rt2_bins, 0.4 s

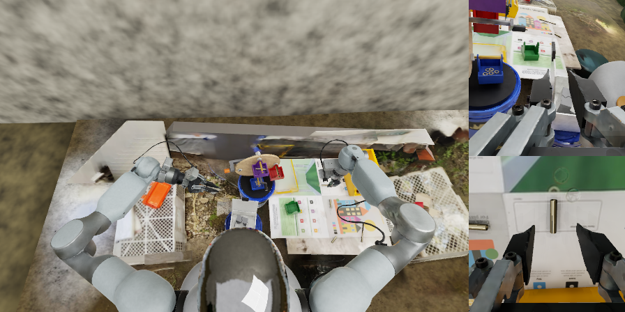R 501 -454 45, 0 1 -100, 100 1 0, 37. L 406 92 248, -20 -92 -33, -97 13 22, 16. Camera 59 8 1267, 44 1 -90, -1 -100 -2

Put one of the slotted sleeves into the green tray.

0 128 129 115 127 128 128 202 128 128 128 128 128 128 208
